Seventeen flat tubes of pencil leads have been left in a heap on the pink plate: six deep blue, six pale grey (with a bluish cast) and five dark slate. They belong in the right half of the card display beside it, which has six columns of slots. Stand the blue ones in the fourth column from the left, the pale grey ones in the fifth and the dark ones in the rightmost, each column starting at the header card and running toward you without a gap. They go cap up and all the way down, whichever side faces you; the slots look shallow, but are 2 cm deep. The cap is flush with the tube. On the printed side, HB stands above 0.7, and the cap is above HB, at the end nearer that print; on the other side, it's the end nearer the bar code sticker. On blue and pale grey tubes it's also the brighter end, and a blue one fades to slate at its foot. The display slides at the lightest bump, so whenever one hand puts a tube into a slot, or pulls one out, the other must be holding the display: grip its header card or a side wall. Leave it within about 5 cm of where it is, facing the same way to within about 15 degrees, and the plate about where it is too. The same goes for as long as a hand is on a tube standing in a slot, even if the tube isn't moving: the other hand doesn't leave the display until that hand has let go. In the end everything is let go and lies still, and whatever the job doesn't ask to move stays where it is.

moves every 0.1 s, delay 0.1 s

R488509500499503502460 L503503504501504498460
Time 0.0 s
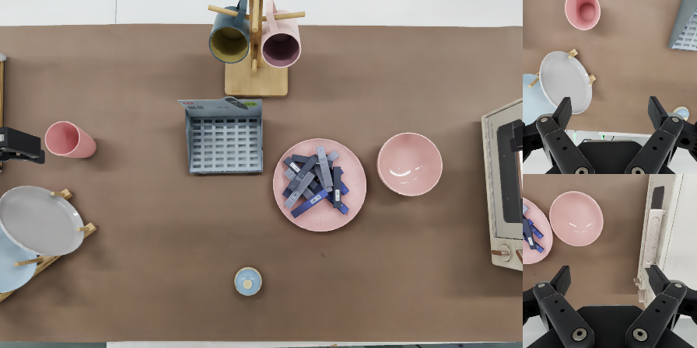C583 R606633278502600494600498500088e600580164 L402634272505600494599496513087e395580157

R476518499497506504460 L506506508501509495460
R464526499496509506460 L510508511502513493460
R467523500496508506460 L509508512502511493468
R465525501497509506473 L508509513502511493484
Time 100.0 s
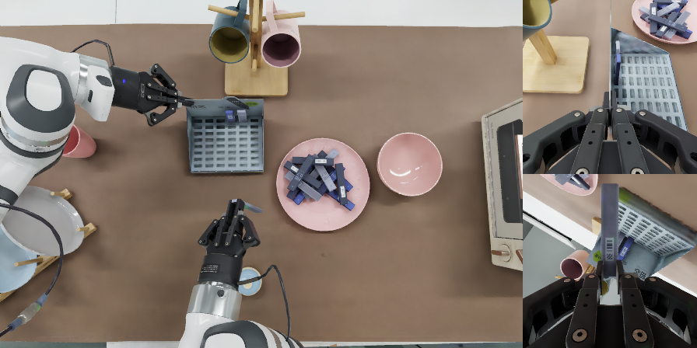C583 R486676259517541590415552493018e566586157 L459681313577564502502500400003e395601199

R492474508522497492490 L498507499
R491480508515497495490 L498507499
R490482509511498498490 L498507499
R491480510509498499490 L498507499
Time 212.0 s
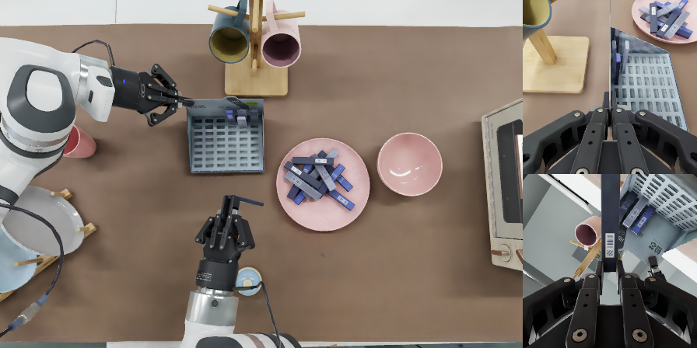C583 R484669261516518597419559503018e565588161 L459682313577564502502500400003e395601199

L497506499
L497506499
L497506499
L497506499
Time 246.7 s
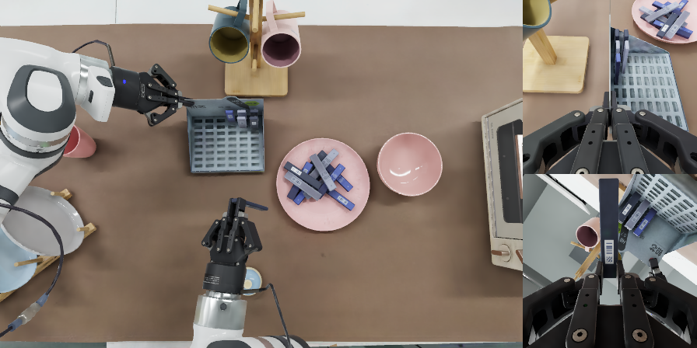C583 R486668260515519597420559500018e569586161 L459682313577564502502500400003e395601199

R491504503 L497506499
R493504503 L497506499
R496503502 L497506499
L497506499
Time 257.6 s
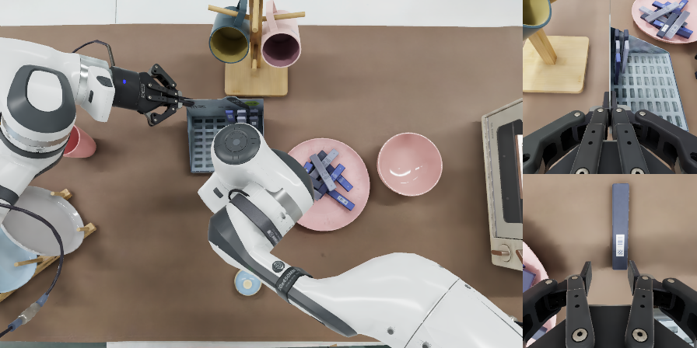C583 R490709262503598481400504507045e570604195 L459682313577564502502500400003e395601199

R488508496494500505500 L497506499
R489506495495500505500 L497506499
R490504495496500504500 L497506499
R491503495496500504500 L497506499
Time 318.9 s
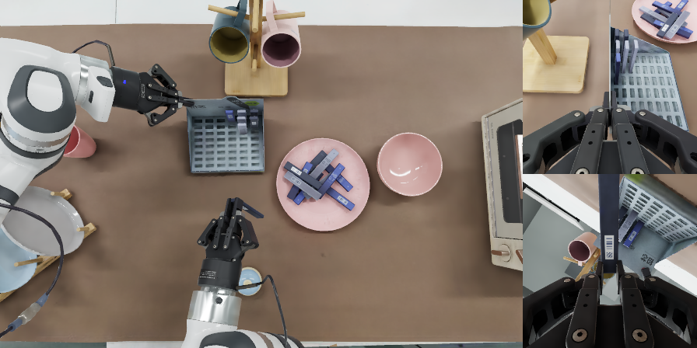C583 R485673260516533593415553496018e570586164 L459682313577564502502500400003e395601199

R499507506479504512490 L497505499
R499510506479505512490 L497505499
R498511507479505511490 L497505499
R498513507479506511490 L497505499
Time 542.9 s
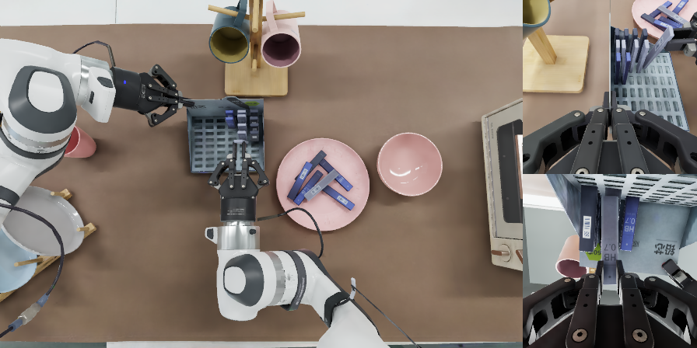C583 R486685291501509600401510500017e558598177 L459682313577564502502501400003e395601199

R502500499 L497504499
L497504499
L497504499
L497504499
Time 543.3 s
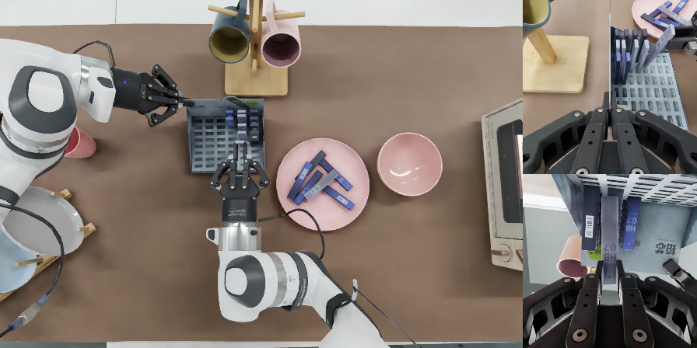C583 R487685291501509600401510500017e558598176 L459682313577564502502501400003e395601199

L497504499
R500505500 L497504499
R500510500 L497504499
R499512500 L497504499
R499514501 L497504499
R497511502 L497504499
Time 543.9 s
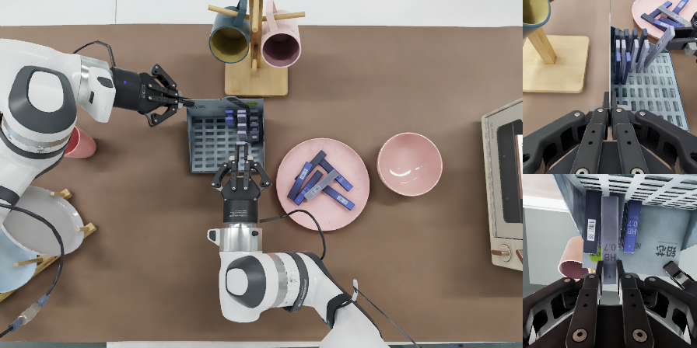C583 R488686290502510599401510500017e558598176 L459682313577564502502501400003e395601199

R496510503 L497504499
R496508503 L497504499
R496507503 L497504499
R496507501 L497504499
R496506498 L497504499
R496506496 L497504499
R495505494 L497504499
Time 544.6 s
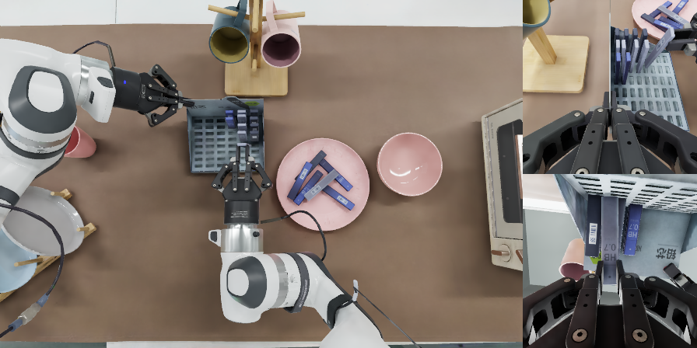C583 R488687290501511599401510500017e558598176 L459682313577564502502501400003e395601199

R494504496502500502490 L497504499
R493504497501500504490 L497504499
R492504499501500505490 L497504499
R491505500501500506490 L497504499
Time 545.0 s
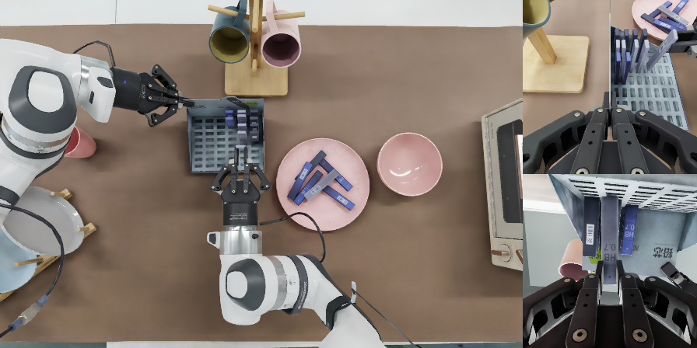C583 R487687289501511599400508500018e558598176 L459682313577564502502501400003e395601199

R492505500501499505490 L497504499
R493505501501499504490 L497504499
R496506501 L497504499
R499507502 L497504499
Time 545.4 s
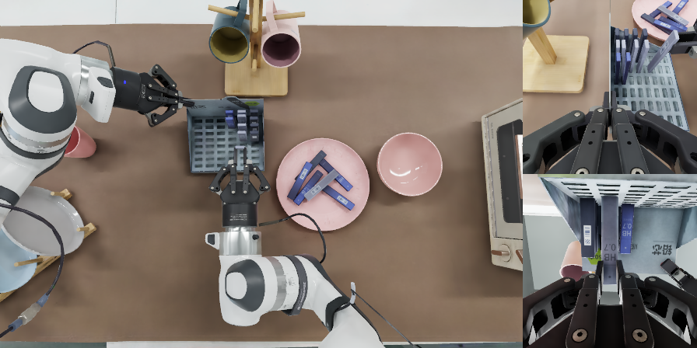C583 R487687289501511599400503500018e558598176 L459682313577564502502501400003e395601199

R502508502 L497504499
R503508502 L497504499
R503508503501499501490 L497504499
R503509503 L497504499
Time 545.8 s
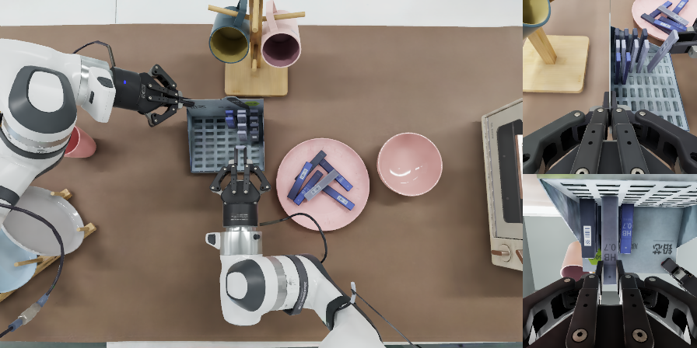C583 R487687289500510599400502500018e558598176 L459682313577564502502501400003e395601199

R503509503499499501490 L497504499
R503509504 L497504499
R502509503 L497504499
R502509503 L497504499
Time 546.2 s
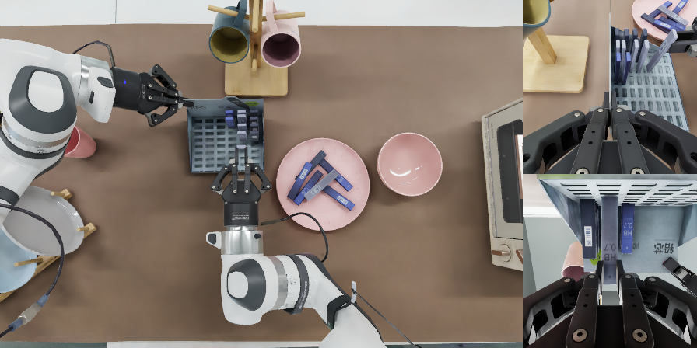C583 R487687289500510599400500500018e558598176 L459682313577564502502501400003e395601199

R502509503 L497504499
R502509503 L497504499
R502509503 L497504499
R502509502 L497504499
R501509501 L497504499
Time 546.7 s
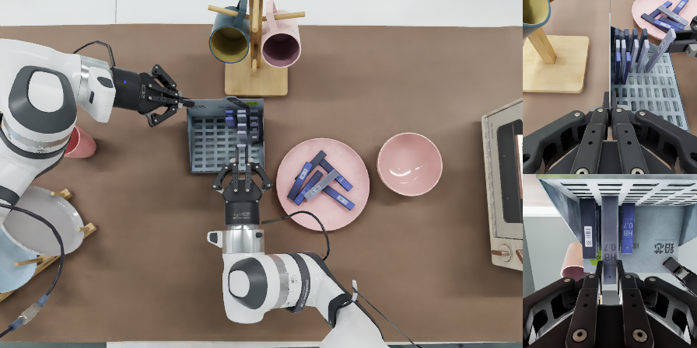C583 R487687290499510600400500499017e558598176 L459682313577564502502501400003e395601199

R501509500 L497504499
R501509500 L497504499
R501509500 L497504499
R501509500 L497504499
R501509500 L497504499
R501509500 L497504499
R500502501 L497504499
R500496502498500499490 L497504499
R498492502499501497490 L497504499
R497488501501501494490 L497504499
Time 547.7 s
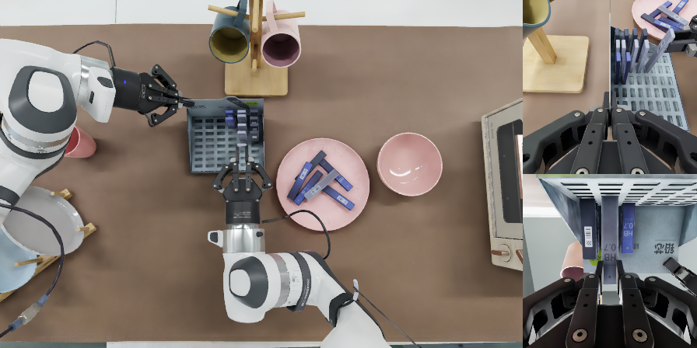C583 R488687290499510599400500499017e558597176 L459682313577564502502501400003e395601199

R496487502502502492490 L497504499
R495486502502502491490 L497504499
R495487503502503492490 L497504499
R495487504502503493490 L497504499
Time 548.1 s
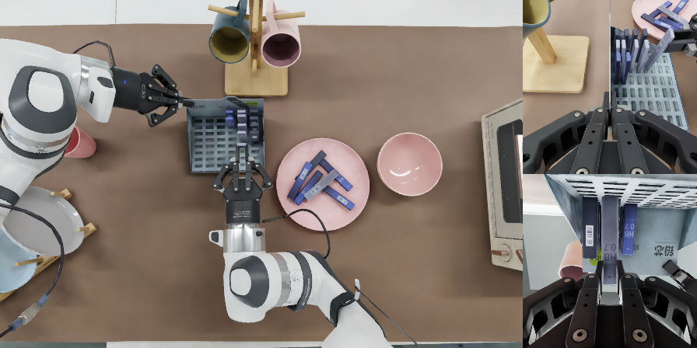C583 R488687290499511599400505498017e559597176 L459682313577564502502501400003e395601199

R495488504502503495490 L497504499
R496489505502503497490 L497504499
R496490505502503497490 L497504499
R495491504502503498490 L497504499
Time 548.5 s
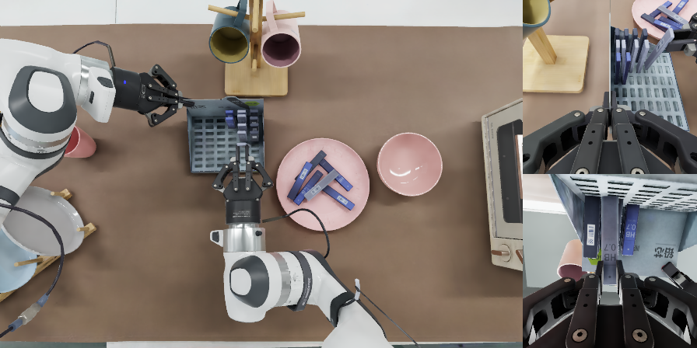C583 R488687290499511599400508498017e559597176 L459682313577564502502501400003e395601199

R495491504502503498490 L497504499
R494491503501503498490 L497504499
R494491503501503498490 L497504499
R494491503501503498490 L497504499
R495492503501503498490 L497504499
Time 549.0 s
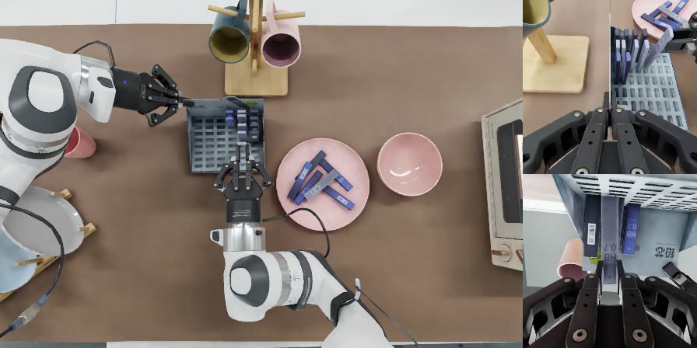C583 R488687291499510599400509498017e559597176 L459682313577564502502501400003e395601199

R495494502501502499490 L497504499
R496497500 L497504499
R497500499 L497504499
R499502500 L497504499
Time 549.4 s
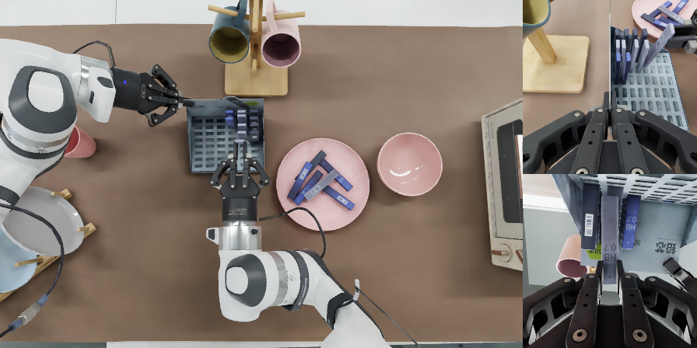C583 R487684291501510599400510500017e558597176 L459682313577564502502501400003e395601199

R500503500 L497504499
R500502501 L497504499
L497504499
L497504499
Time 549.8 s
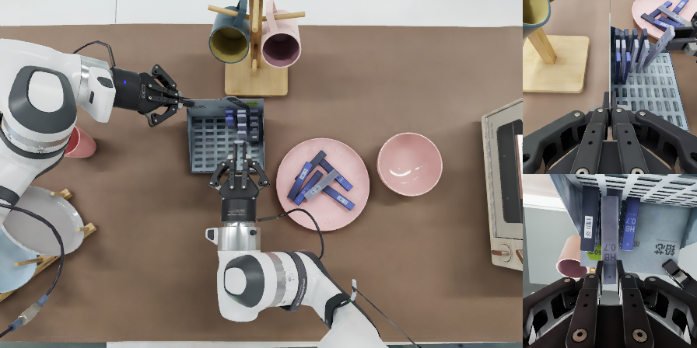C583 R487685291502510600401510501017e558598176 L459682313577564502502501400003e395601199

L497504499
L497504499
L497504499
L497504499
L497504499
L497504499
L497504499
L497504499
L497504499
R502504500 L497504499
R502509500 L497504499
R502512500 L497504499
R502514500 L497504499
R501511500 L497504499
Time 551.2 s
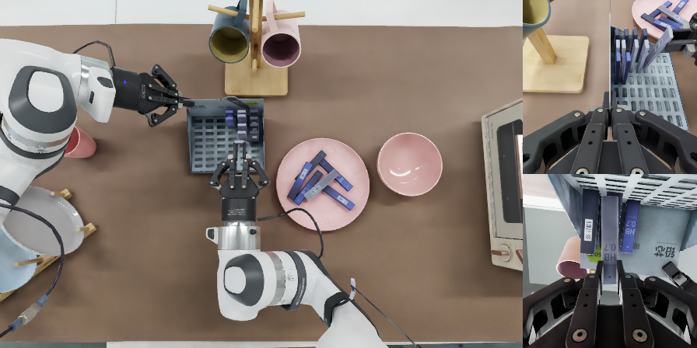C583 R487686291502510599401511501018e557598176 L459682313577564502502501400003e395601199

R500506500 L497504499
R500504500 L497504499
R500504500 L497504499
R500503497 L497504499
R500503495 L497504499
R500503493 L497504499
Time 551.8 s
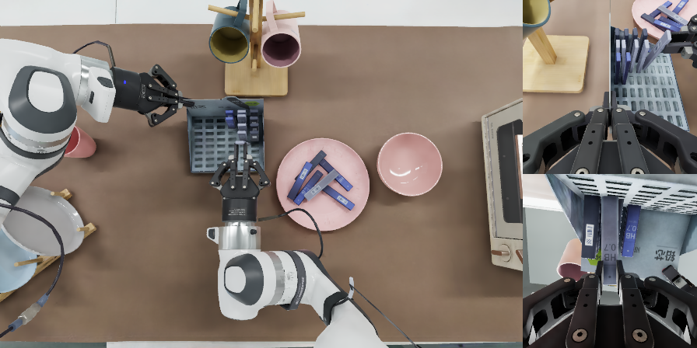C583 R487687291502510599401511501018e557599177 L459682313577564502502501400003e395601199

R500503491 L497504499
R498503491501500503490 L497504499
R498503493501499505490 L497504499
R497503494500499506490 L497504499
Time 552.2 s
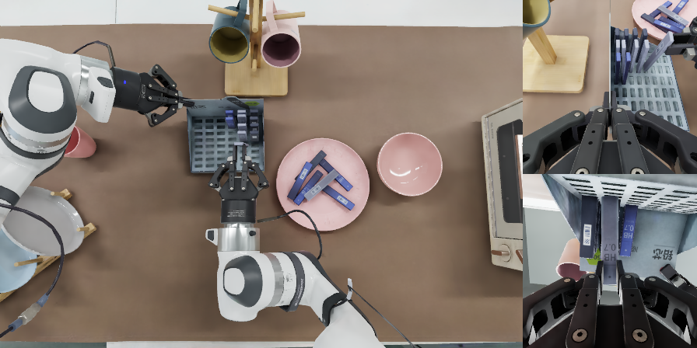C583 R486688290502510600400510501018e557599177 L459682313577564502502501400003e395601199

R496503496500499507490 L497504499
R497502496500499506490 L497504499
R497503496500498505490 L497504499
R499503497500498504490 L497504499
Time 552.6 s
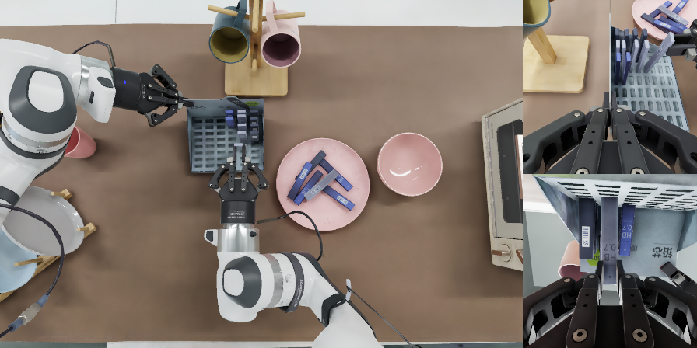C583 R486688290502509600400506501018e556599176 L459682313577564502502501400003e395601199

R501504497500498504490 L497504499
R504505497500498503490 L497504499
R504505497500498503490 L497504499
R504504498500497502490 L497504499
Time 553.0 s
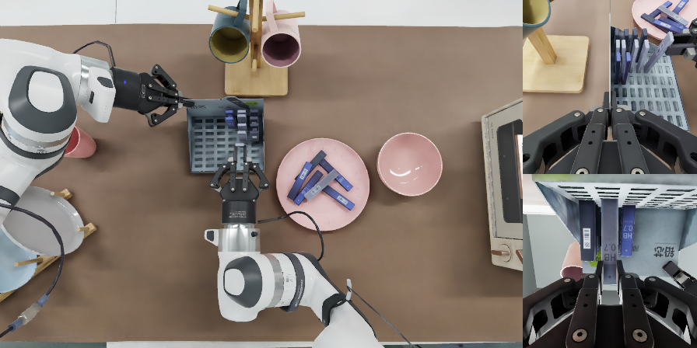C583 R487688290502510600400503502018e556599176 L459682313577564502502501400003e395601199

R503504498499497501490 L497504499
R503504499499497501490 L497504499
R503504499498497501490 L497504499
R503504499498497501490 L497504499
R502503499498497501490 L497504499
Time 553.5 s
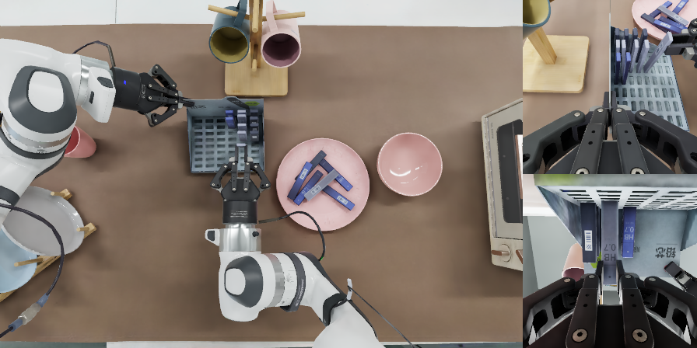C583 R487689290502510599400502502018e556599177 L459682313577564502502501400003e395601199

R502503499499497501490 L497504499
R502503499499497501490 L497504499
R502502499499497501490 L497504499
R502501499 L497504499
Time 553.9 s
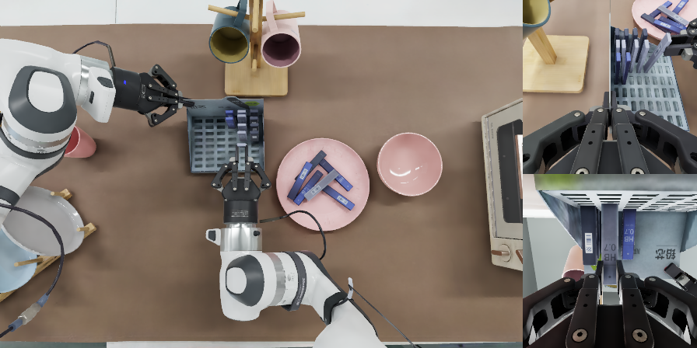C583 R487689290501510599400501501018e556599177 L459682313577564502502501400003e395601199

R502500498 L497504499
R502499498 L497504499
R501498498 L497504499
R501498498 L497504499
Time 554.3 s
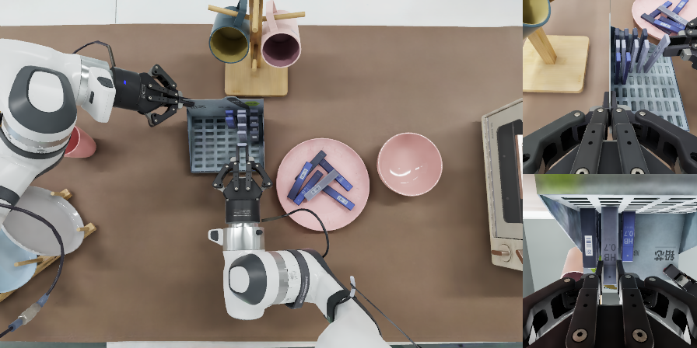C583 R488690291499511599400500499018e557599177 L459682313577564502502501400003e395601199

R501498498 L497504499
R501498498 L497504499
R501498498 L497504499
R501498502496500500490 L497504499
R501499505491500500490 L497504499
R501499509487500500490 L497504499
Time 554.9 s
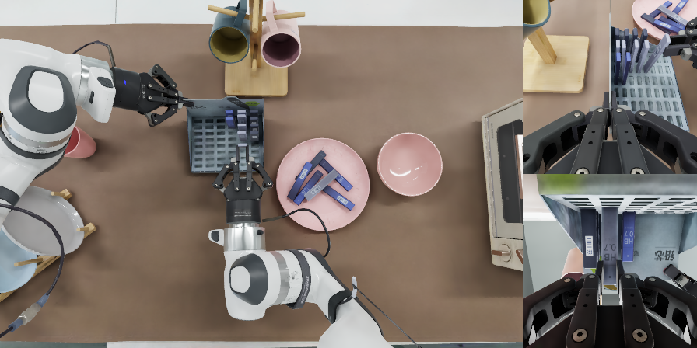C583 R488690291498513599400500498017e558598177 L459682313577564502502501400003e395601199

R500499511485501499490 L497504499
R500499509489502498514 L497504499
R499500507493503498514 L497504499
R499501506497504498514 L497504499
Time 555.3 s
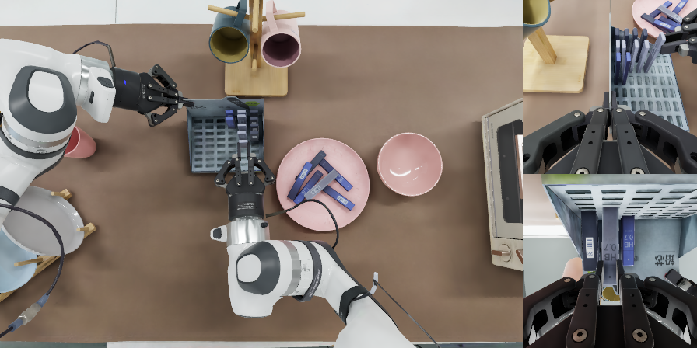C583 R488690292496524597400498496020e562596177 L459682313577564502502501400003e395601199

R498502505498504498509 L497504499
R496501505498503498500 L497504499
R496501505499503498500 L497504499
R495500506 L497504499
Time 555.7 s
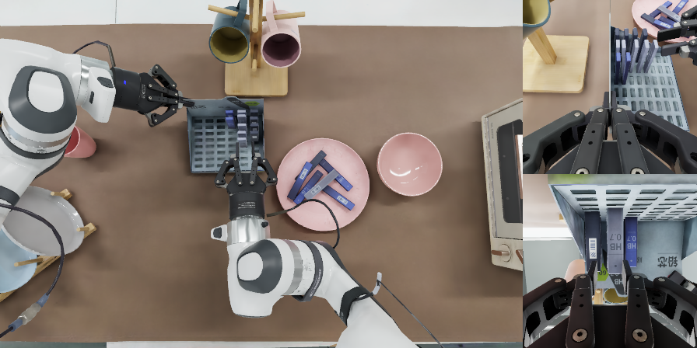C583 R489690292497526596400499497031e562595177 L459682313577564502502501400003e395601199

R495501506 L497504499
R496502505 L497504499
R497505504 L497504499
R498505503 L497504499
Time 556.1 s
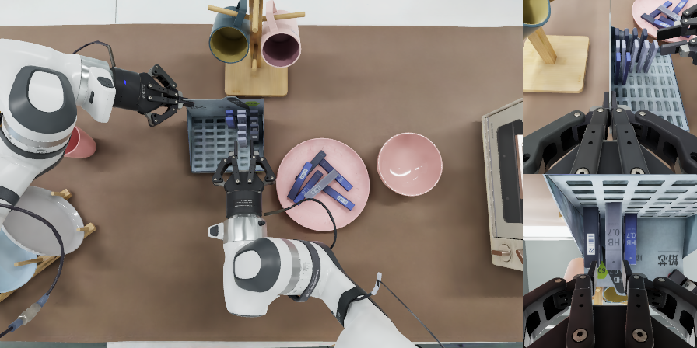C583 R488689293499527596400500499031e562596177 L459682313577564502502501400003e395601199

R499495490498500500500 L497504499
R500482478496501501500 L497504499
R503473472489501503500 L497504499
R506465469482501505500 L497504499
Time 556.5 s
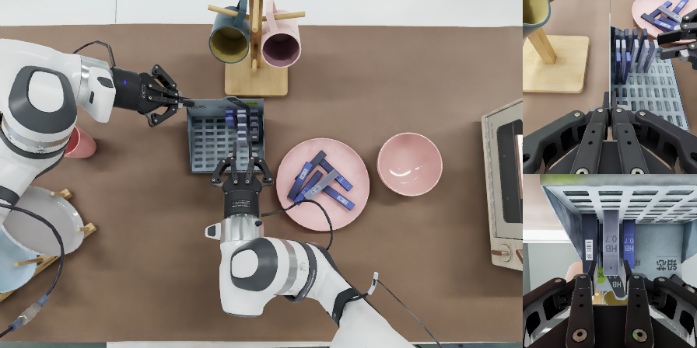C583 R487690291501530595400500501031e562595177 L459682313577564502502501400003e395601199

R516466474478501507500 L497504499
R526471480477501509500 L497504499
R536481486477502509500 L497504499
R541492487476503509500 L497504499
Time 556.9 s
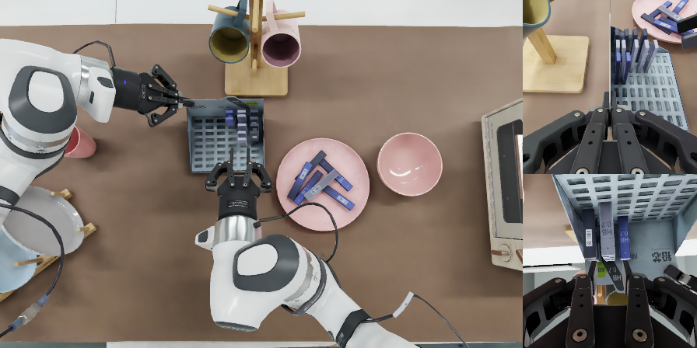C583 R488682287501550586400493504031e569590173 L459682313577564502502501400003e395601199

R541499487476504509500 L497504499
R539502487476504509500 L497504499
R538504486477505509500 L497504499
R537505486477505508500 L497504499
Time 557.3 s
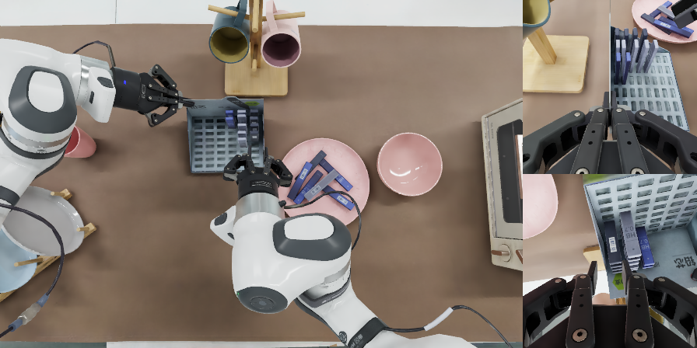C583 R497683287499572570402487512031e576587172 L459682313577564502502501400003e395601199

R537507485477506508500 L497504499
R536507484477506507500 L497504499
R536508485477507507500 L497504499
R537509485477508505500 L497504499
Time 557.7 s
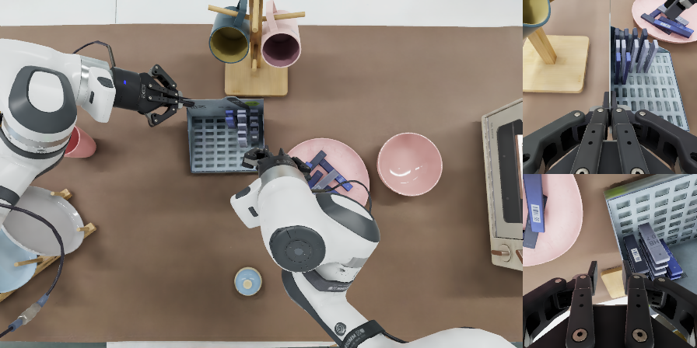C583 R506687287495587549404482523031e579586173 L459682313577564502502501400003e395601199

R537509486477508504500 L497504499
R535508488477508503500 L497504499
R532508491476509503500 L497504499
R530511494476509502500 L497504499
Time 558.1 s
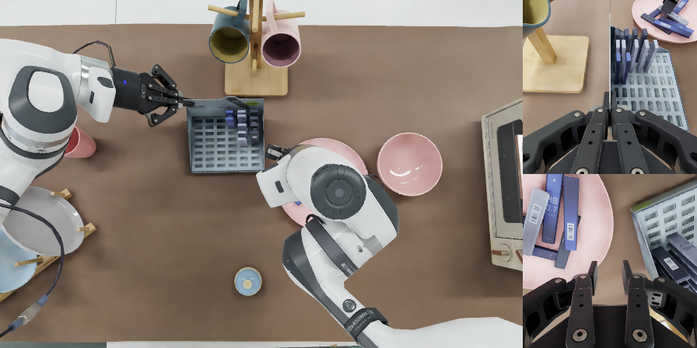C583 R516691284493597525408484535031e582586175 L459682313577564502502501400003e395601199

R528517497476509502500 L497504499
R526522500476509501500 L497504499
R520528501480507501500 L497504499
R514529502485505500500 L497504499
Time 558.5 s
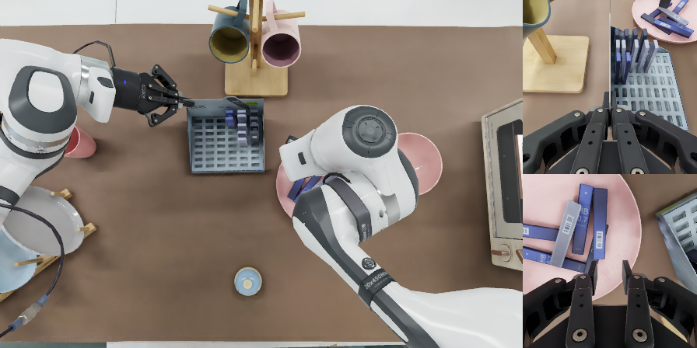C583 R525695282492600501411492546031e583589181 L459682313577564502502501400003e395601199

R508524501491504500500 L497504499
R504520499495502499500 L497504499
R502515497497502499500 L497504499
R503511496 L497504499
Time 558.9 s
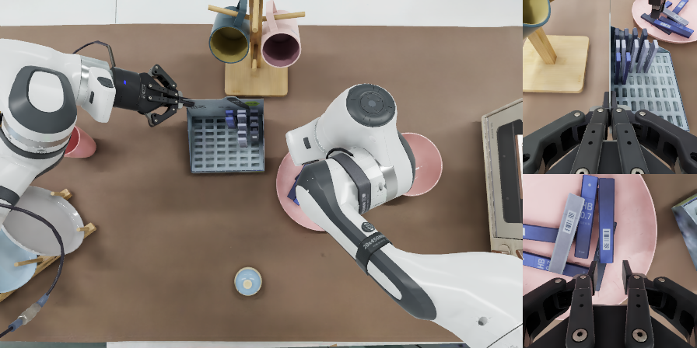C583 R527703284491599492413496549031e582594188 L459682313577564502502501400003e395601199

R503506497 L497504499
R504506498 L497504499
R504507499 L497504499
R504508499 L497504499
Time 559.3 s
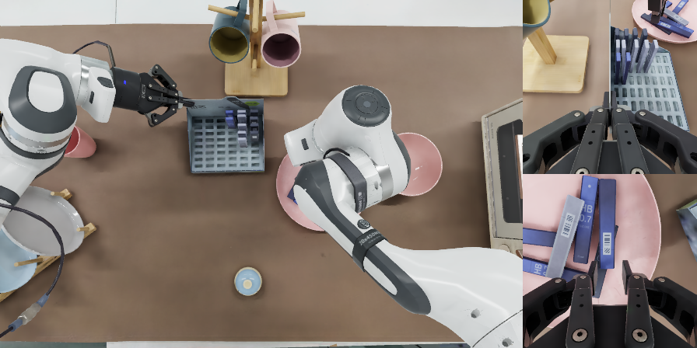C583 R527706283491599491413497548031e582595189 L459682313577564502502501400003e395601199

R504507499 L497504499
R504508499 L497504499
R504509499 L497504499
R505507499 L497504499
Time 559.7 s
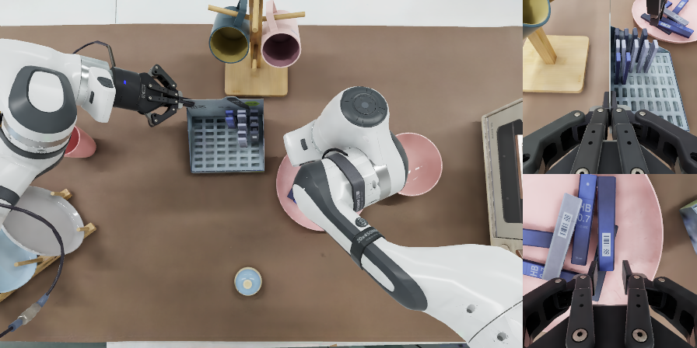C583 R527708283491599490413497548031e582595190 L459682313577564502502501400003e395601199

R505505499 L497504499
R505502498 L497504499
R505501498 L497504499
R505500498 L497504499
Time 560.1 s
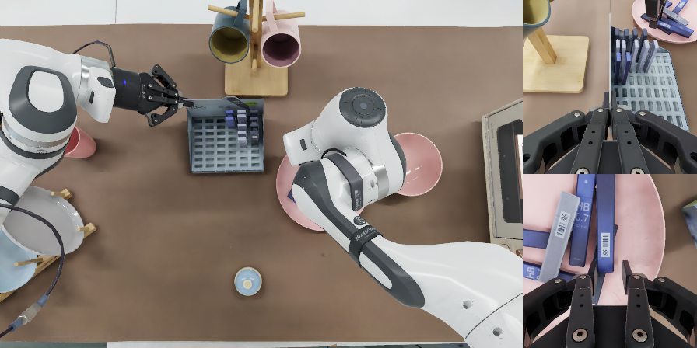C583 R527709283491599490413497549031e582596191 L459682313577564502502501400003e395601199

R505500498 L497504499
R505500498 L497504499
R505500497 L497504499
R504500497 L497504499
R503500496 L497504499
R503500496 L497504499
